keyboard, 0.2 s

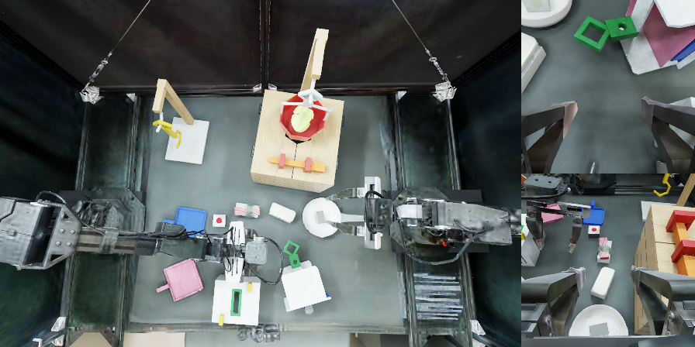R 153 650 25, -87 50 7, 6 -4 100, 45. L -21 806 -88, 61 78 -14, -5 -13 -99, 61. Camera 881, -2 98 17, 100 2 0

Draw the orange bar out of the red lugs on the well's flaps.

R> d15 r15 w21 e2 l10 x1
